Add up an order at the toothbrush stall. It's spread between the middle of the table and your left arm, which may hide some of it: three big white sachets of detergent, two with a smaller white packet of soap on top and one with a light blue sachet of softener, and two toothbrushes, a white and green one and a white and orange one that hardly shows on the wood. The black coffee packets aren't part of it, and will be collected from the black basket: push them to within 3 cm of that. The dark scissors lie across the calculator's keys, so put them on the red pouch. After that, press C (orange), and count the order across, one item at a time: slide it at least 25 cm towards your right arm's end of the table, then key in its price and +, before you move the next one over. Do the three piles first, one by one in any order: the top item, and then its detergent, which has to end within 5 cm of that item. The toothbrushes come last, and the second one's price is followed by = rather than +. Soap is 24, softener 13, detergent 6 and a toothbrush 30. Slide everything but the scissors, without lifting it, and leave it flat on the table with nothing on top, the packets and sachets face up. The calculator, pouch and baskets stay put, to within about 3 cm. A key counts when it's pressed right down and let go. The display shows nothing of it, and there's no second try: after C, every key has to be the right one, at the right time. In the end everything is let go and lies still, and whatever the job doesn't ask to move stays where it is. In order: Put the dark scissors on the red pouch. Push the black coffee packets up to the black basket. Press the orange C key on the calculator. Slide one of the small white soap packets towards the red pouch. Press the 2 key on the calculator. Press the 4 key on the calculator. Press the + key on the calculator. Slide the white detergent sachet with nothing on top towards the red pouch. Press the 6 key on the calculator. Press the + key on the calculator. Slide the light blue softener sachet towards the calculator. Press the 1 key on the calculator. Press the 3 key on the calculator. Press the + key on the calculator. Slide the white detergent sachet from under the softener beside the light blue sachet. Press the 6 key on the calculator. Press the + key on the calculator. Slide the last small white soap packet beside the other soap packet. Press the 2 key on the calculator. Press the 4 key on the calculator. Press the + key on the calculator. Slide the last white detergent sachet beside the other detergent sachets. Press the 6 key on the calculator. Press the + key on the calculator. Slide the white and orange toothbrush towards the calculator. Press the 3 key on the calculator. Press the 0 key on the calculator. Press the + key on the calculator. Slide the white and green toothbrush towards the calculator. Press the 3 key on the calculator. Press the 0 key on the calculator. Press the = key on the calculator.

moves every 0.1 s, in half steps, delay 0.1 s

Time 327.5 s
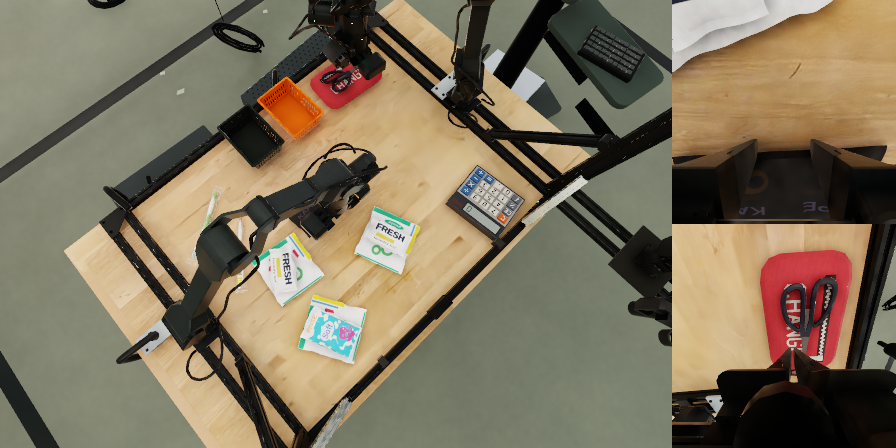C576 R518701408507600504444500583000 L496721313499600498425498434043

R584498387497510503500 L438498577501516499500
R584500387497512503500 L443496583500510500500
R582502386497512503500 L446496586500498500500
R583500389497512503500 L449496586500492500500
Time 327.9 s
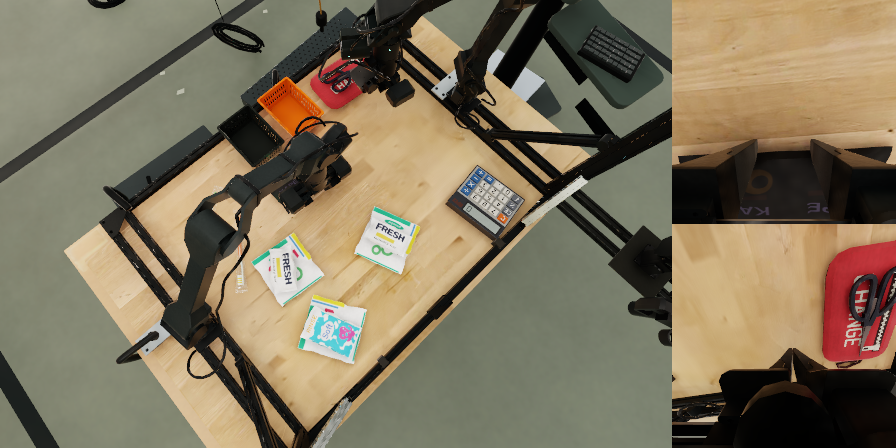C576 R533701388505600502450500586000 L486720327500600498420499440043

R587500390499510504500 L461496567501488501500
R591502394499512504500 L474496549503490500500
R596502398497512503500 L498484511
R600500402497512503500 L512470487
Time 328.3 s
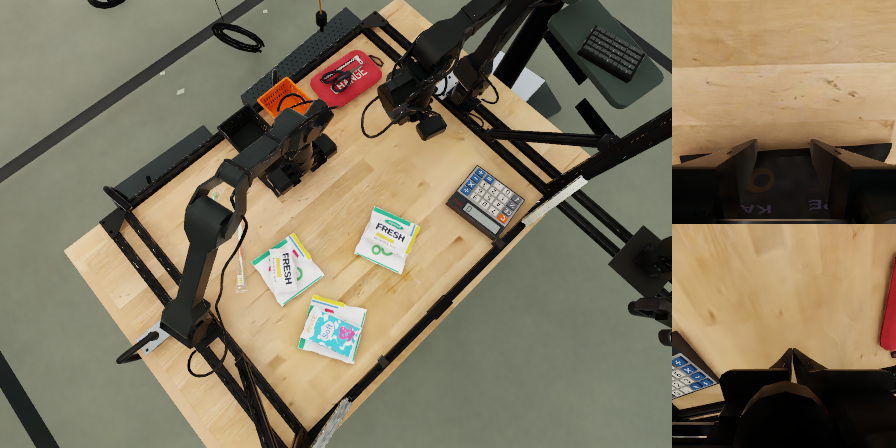C576 R553700364502600501457499590000 L479720339499600499425499434043

R606500407499512501500 L521430465500526500500
R609500413499514501500 L519398455500550500500
R612500418500514500500 L502418421500564500500
R615500421500516500500 L485456392500562500500
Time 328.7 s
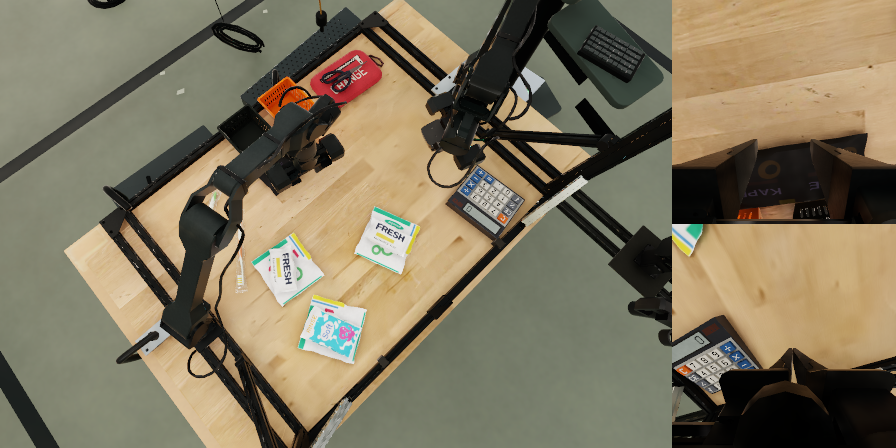C576 R572700348501600501464500593000 L482706331499600499412499452043

R618500424500514500500 L476486375500562500500
R618500427500514500500 L476490375500560500500
R616500429500514500500 L474490374501560499500
R609500431499514501500 L476492372500560500500
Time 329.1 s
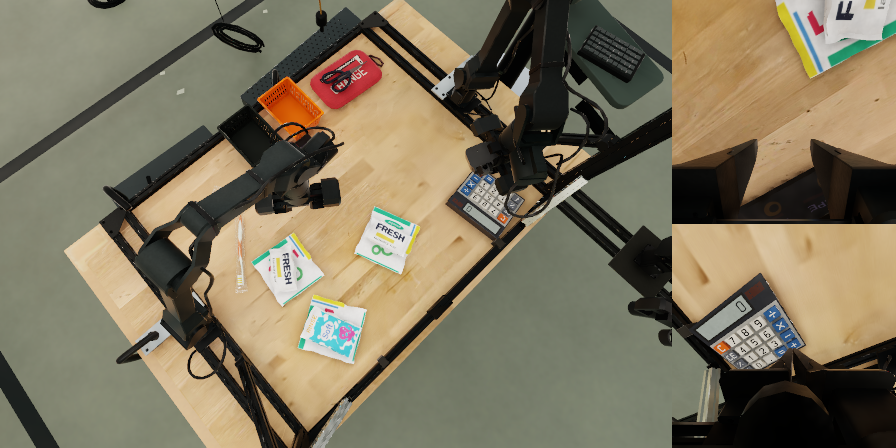C576 R598700332501600502474499597000 L477701304499600499400499498043

R578500450499510501500 L474494374500560500500
R551502468 L474492374501560499500
R522500485 L474492374501560499500
R507500495 L474494374500560500500
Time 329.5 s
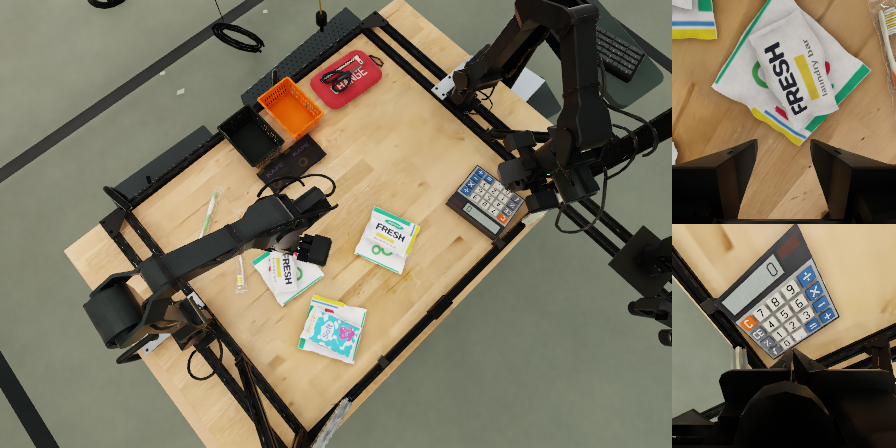C576 R610701324500600501478499597000 L472699278499600499408500538043

L476494375500560500500
L474494377500560500500
L480496406500546500500
L486496436500530500500
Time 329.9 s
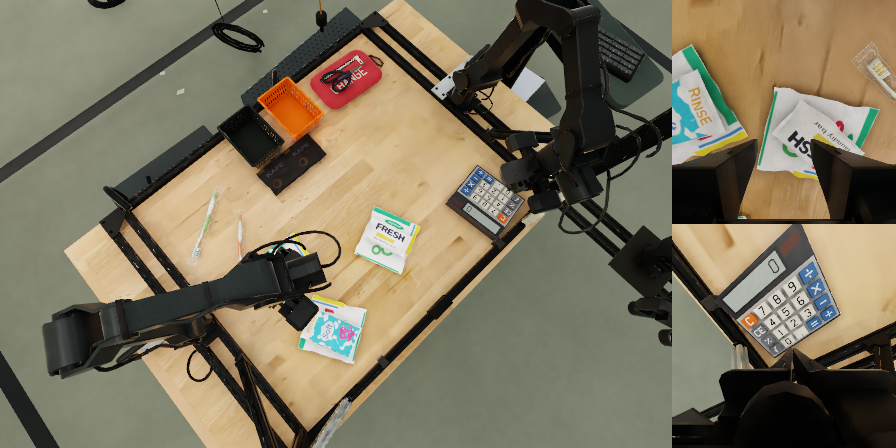C576 R610701324500600502478498598000 L467698257499600499427500568043

L494496471501514499500
L498498490
hold
hold
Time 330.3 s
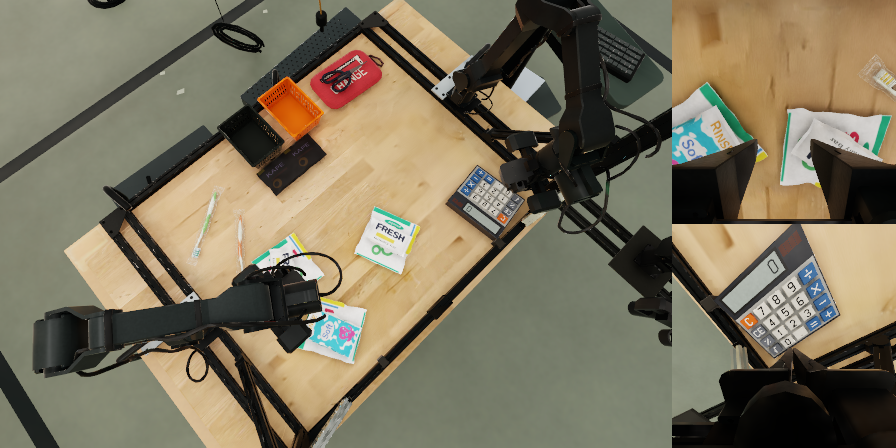C576 R610701324500600502478498598000 L466698251499600500434500575043

hold
R499506489
R496512478
R493526451
R490536428
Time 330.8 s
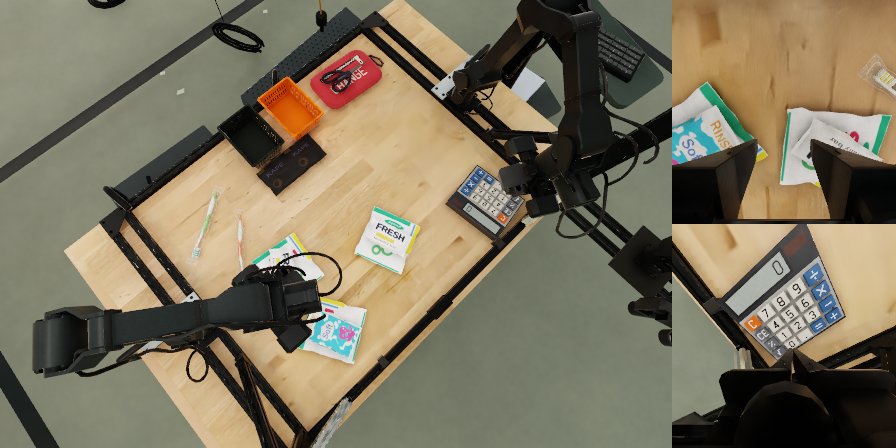C576 R610703321500600502479498598000 L466698251499600500434500575043

R488540424
R490538431
R492532458
R496526480
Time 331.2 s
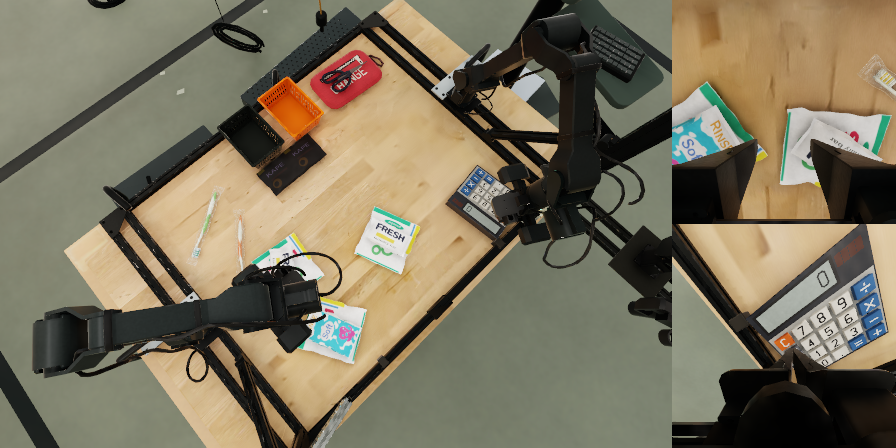C576 R607711307500600502479498598000 L466698251499600500434500575043

R500526494
R501530499
R500522500
R499512501
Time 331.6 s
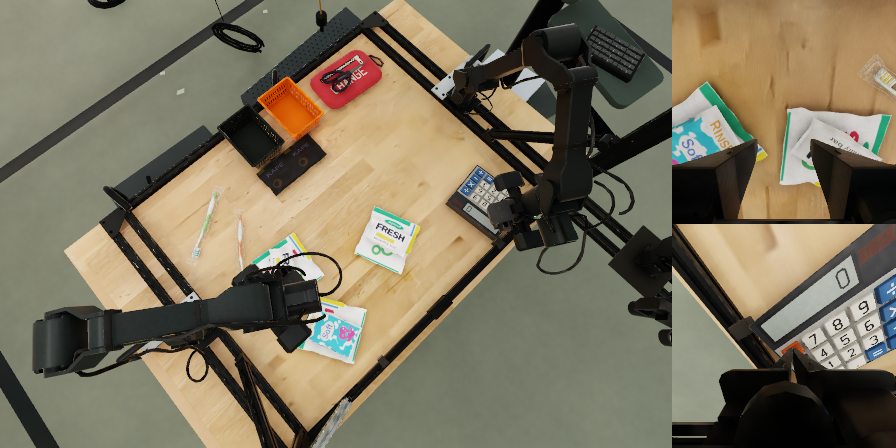C576 R607715306500600501479499598000 L466698251499600500434500575043

R499508501
R500506503
R500506503
R500506503
R499506501
R499506501
R500506503
R500506503
R500490503
R499472501
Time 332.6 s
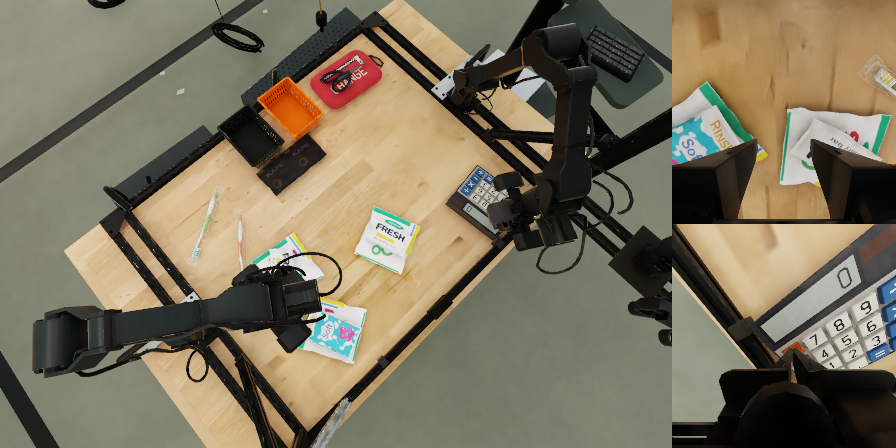C576 R607715306500600501479499598000 L466698251499600500434500575043

R493460499500496500500
R487452496499490499500
R446450486497476500500
R410448475496466502500
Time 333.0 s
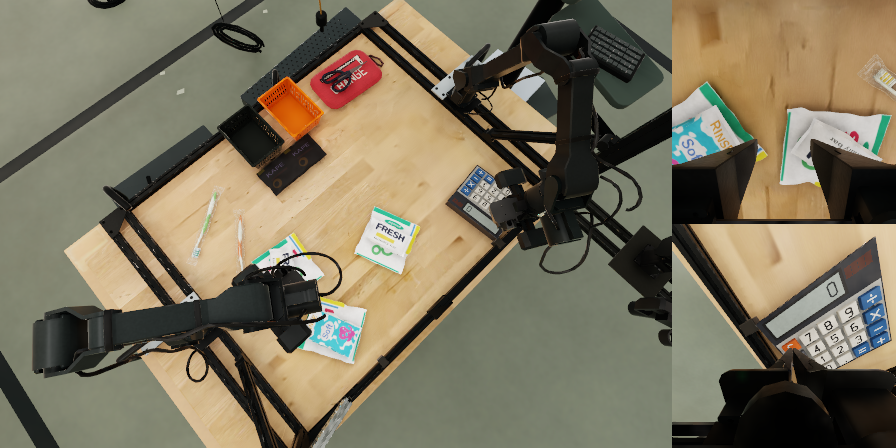C576 R603707305501600501472500596000 L466698251499600500434500575043

R378466467496462504540
R372486468496464504540
R371498466497464503537
R368498464496464502517
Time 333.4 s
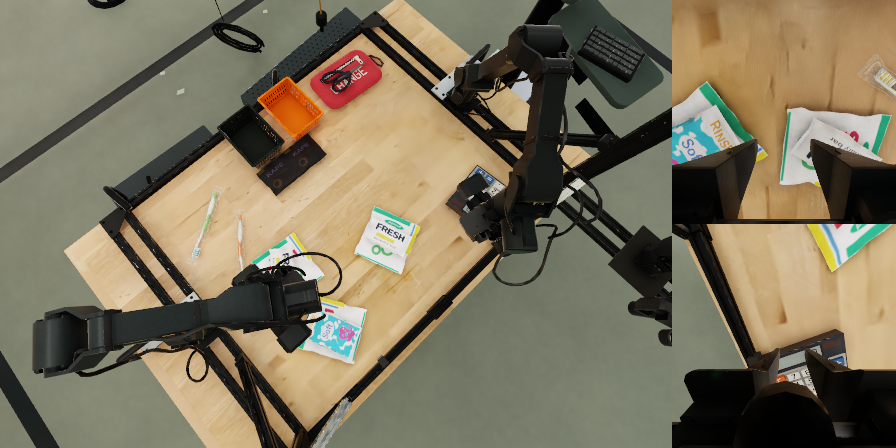C576 R578703298499600498448501586041 L466698251499600500434500575043

R368498464496466502505
R370498465497466503500
R372498465497464503500
R371498466496466502500
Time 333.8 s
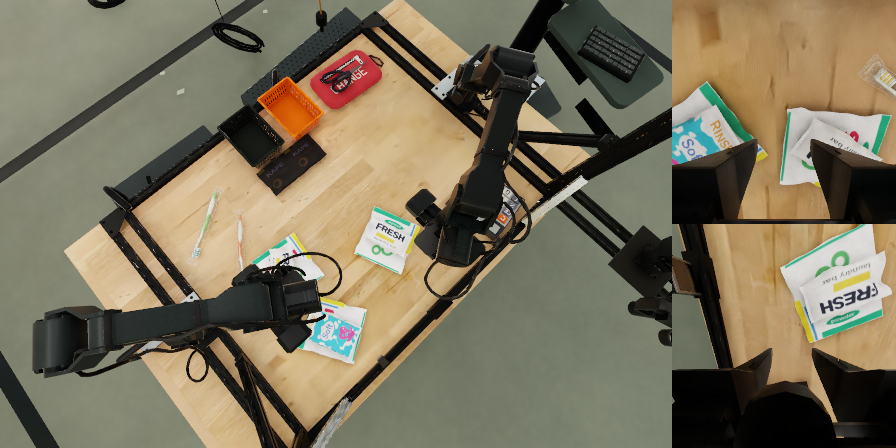C576 R552703291498600495429502571046 L466698251499600500434500575043

R372510468494466503500
R378524467493464505500
R411528476492472506500
R444528484489482506500
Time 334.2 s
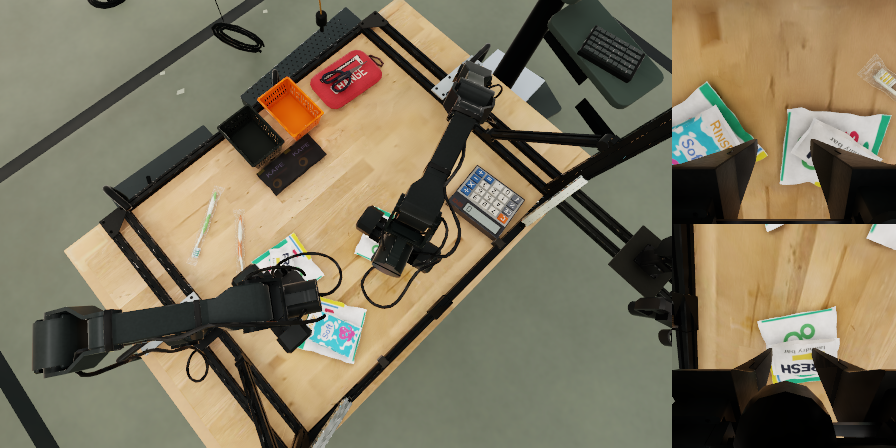C576 R531706286498600491417503555046 L466698251499600500434500575043

R477518493494494503500
R493506496
hold
hold
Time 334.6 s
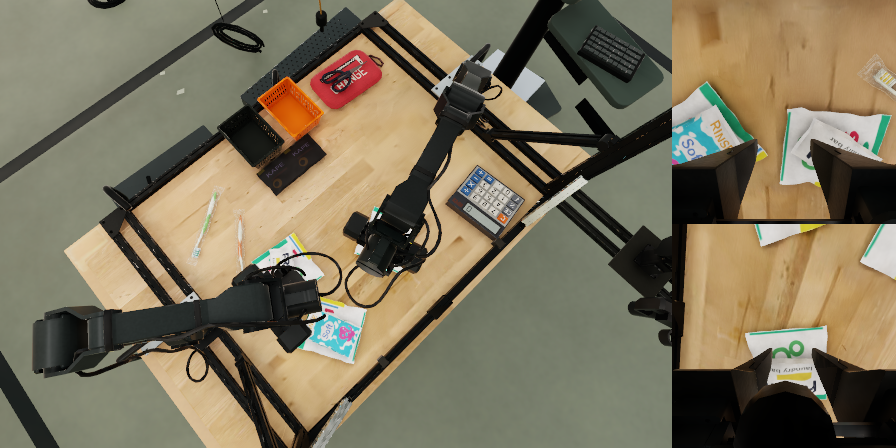C576 R526709284497599488414504550046 L466698251499600500434500575043

hold
hold
R502514504501500499500
R505532507506498497500
R505538510510500495500
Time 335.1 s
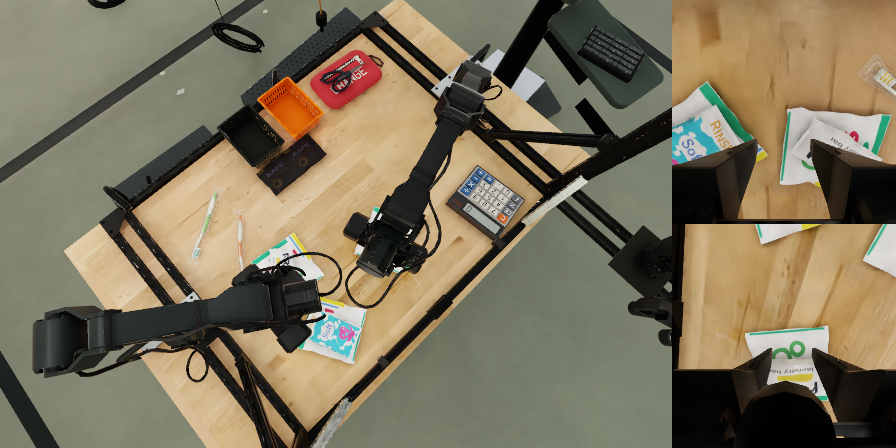C576 R526711284497599488414504550046 L466698251499600500434500575043

R505534510511500494500
R512520519511498494500
R517508529511498494500
R523502540511492497500
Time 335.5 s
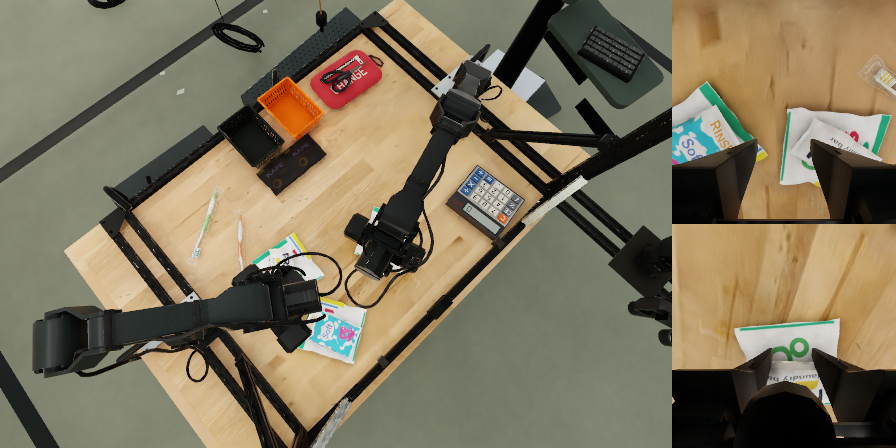C576 R528716287501600495414504550046 L466698251499600500434500575043

R529500545510486498500
R532504554507480501500
R534506558504480504500
R530508559503480508500
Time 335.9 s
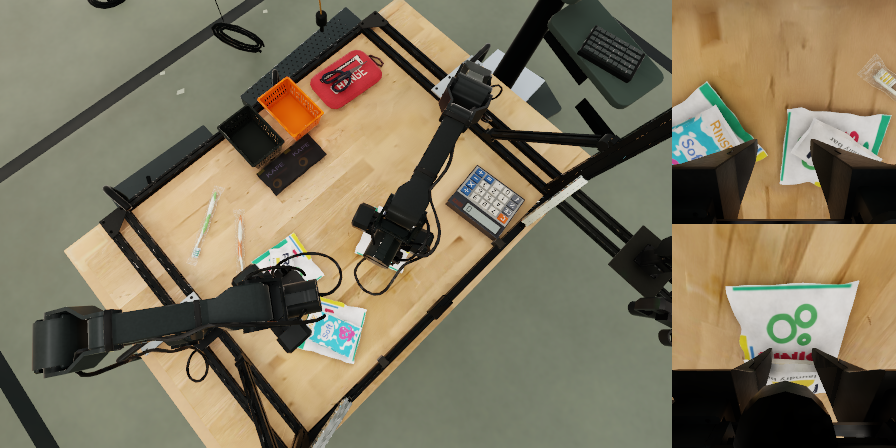C576 R534717297502600501409502542046 L466698251499600500434500575043

R528512561505482510500
R527516562502482507500
R524518563502484504500
R521512563499484499500
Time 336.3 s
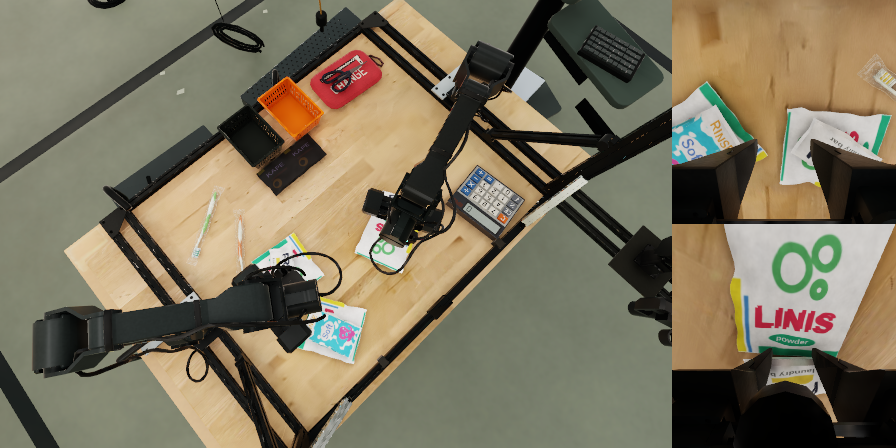C576 R539719309497600503405496530046 L466698251499600500434500575043

R520506564498484496500
R517504567498484496500
R517502567499484499500
R516502569499486499500
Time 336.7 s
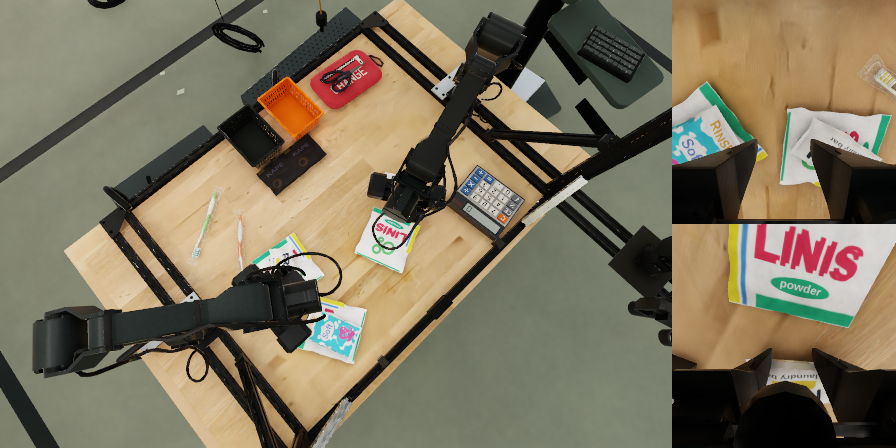C576 R543720322498600502402498519046 L466698251499600500434500575043

R514502567501486499500
R512502567501488499500
R510500569500488500500
R507502569500488500500
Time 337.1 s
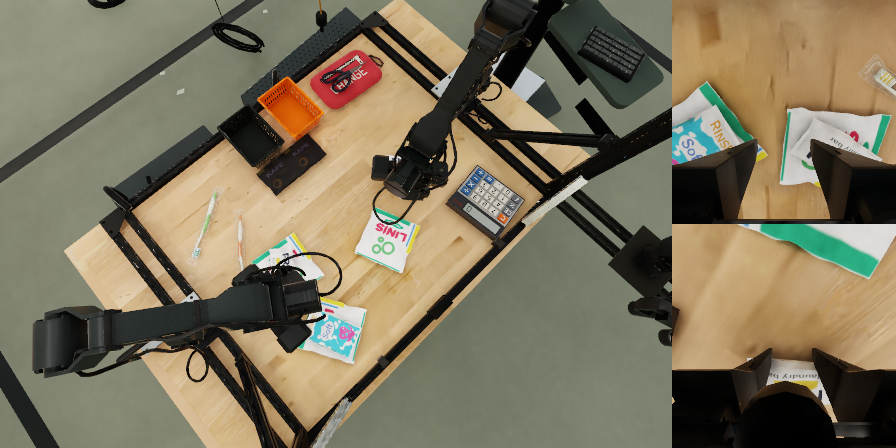C576 R545720336499600502401499510046 L466698251499600500434500575043

R506502568500488500500
R505500569500490500500
R505500569500490500500
R502500569500490500500
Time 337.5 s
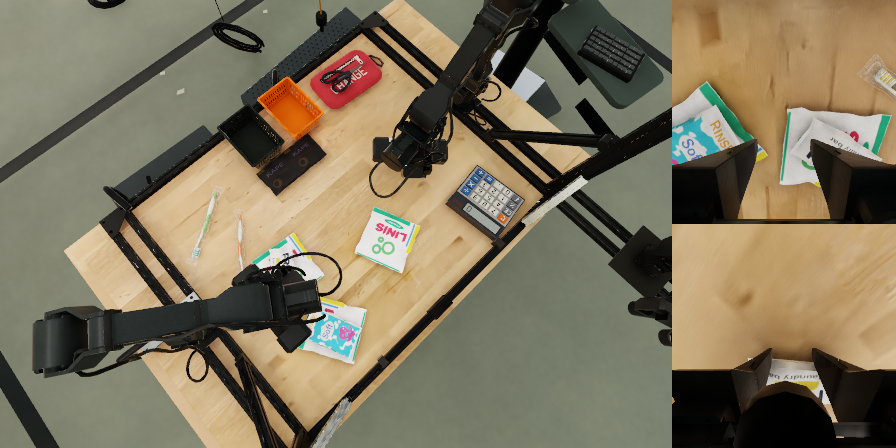C576 R546720350499600501400499503046 L466698251499600500434500575043

R502502569499490499500
R500502568500492500500
R499502569500492500500
R498500568500492500500
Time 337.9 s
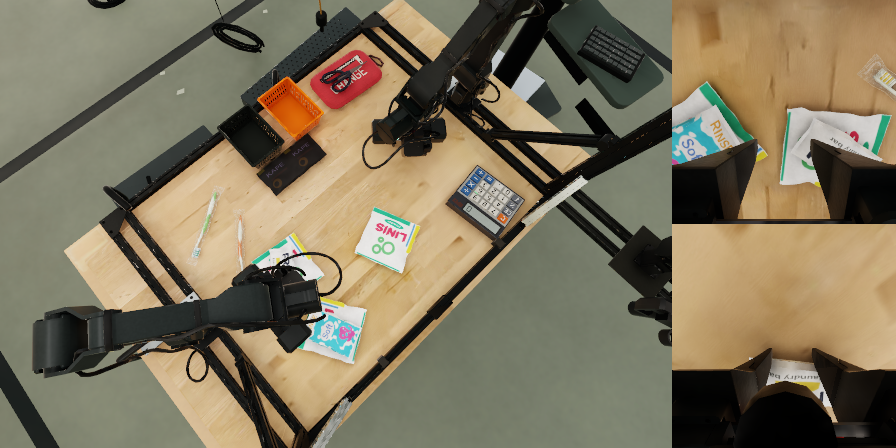C576 R546720363499600500400499497046 L466698251499600500434500575043

R498500568500492500500
R498500558
R499500548
R498500526
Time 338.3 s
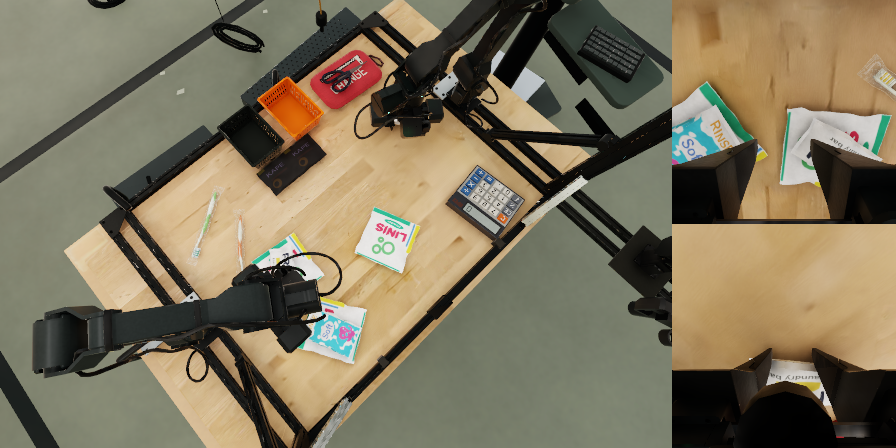C576 R546720376499600500400499493046 L466698251499600500434500575043

R500500508
hold
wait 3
R502482486
R503466470500504500500
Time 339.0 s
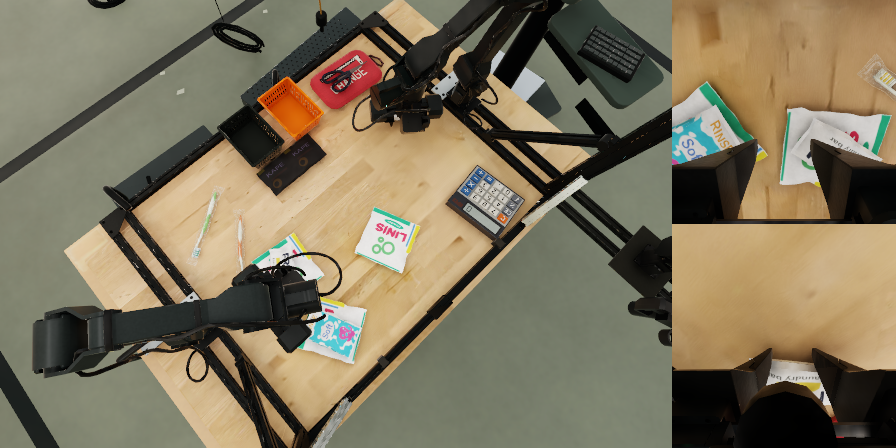C576 R545720377499600500400499492046 L466698251499600500434500575043

R518432451499534499460
R531406442499562499460
R565436429500572500467
R594478421500570500487
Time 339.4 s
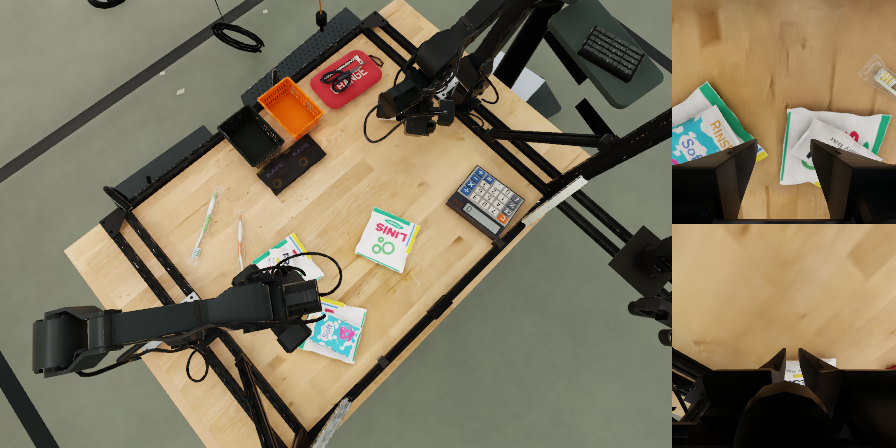C576 R552705366500600501403499525000 L466698251499600500434500575043

R605500414499568499500
R606500416499568499500
R608498414499568499500
R608498414500568500500
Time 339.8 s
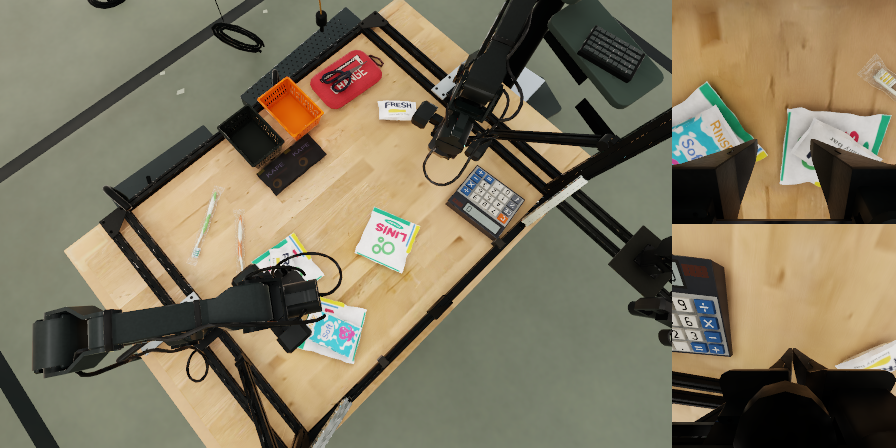C576 R574705349500600501425499566000 L466698251499600500434500575043

R606500413500568500500
R606500413500568500500
R602514417499564499500
R600528420499562499500
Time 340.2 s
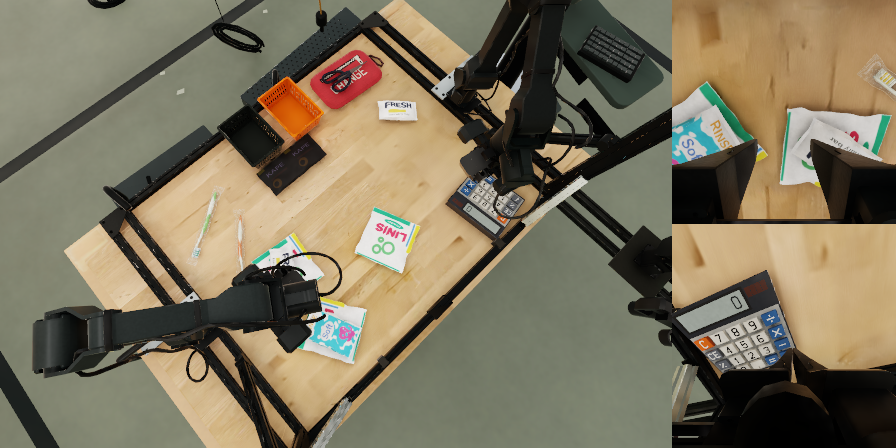C576 R592706334500600502458498591000 L466698251499600500434500575043

R567542447499536499500
R537548471500512500500
R509532490
R503510497
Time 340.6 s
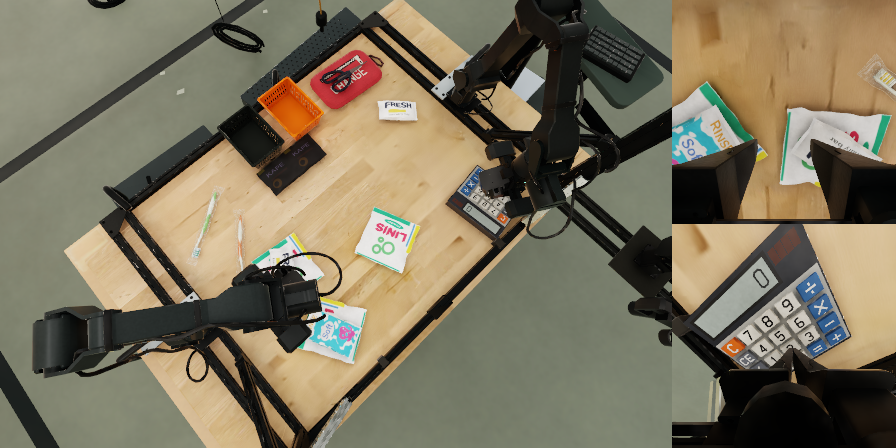C576 R604714325501600501478499598000 L466698251499600500434500575043

hold
hold
hold
hold
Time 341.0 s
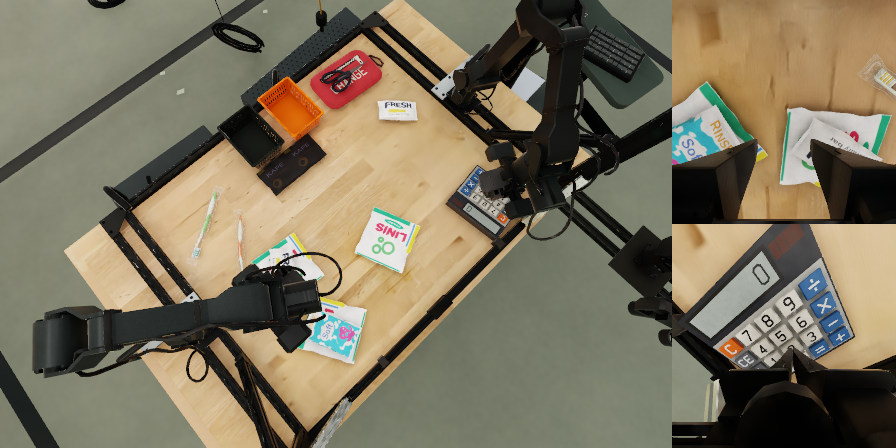C576 R604714325500600502478498598000 L466698251499600500434500575043

R501514499
R501526499
R501522501
R500512503
R499492504
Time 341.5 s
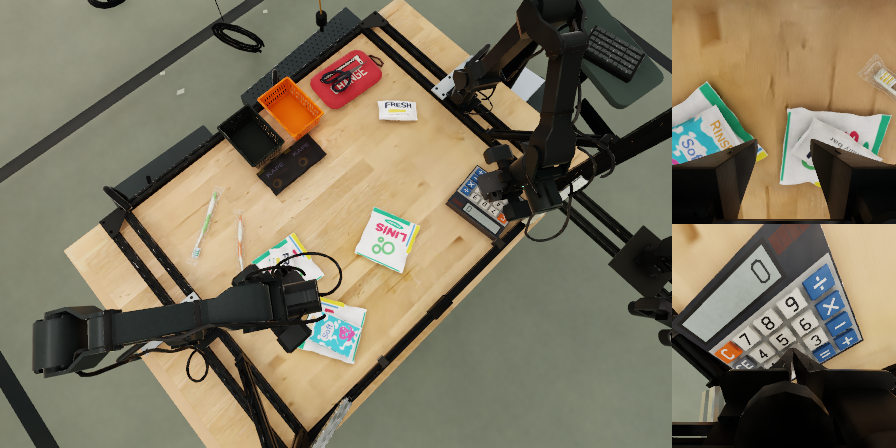C576 R604717324500600501479499598000 L466698251499600500434500575043

R499476504
R506480467
R514490426
R510508441
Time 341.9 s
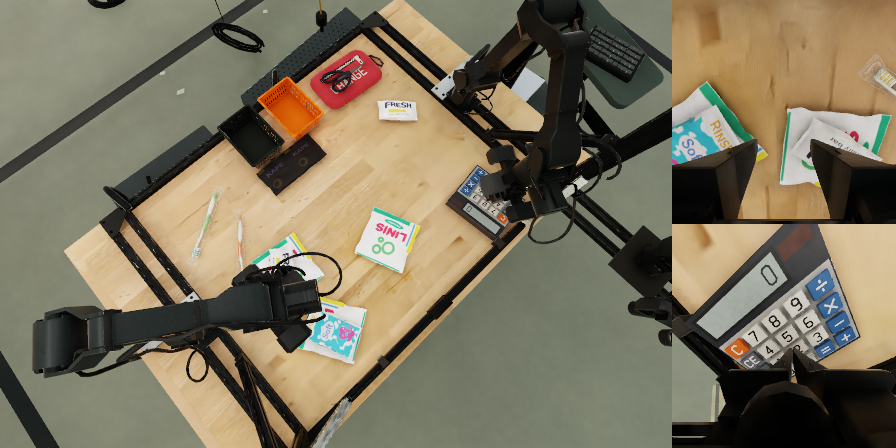C576 R605714320500600502479498598000 L466698251499600500434500575043

R502518483
R500518503
R500510500
R500492503
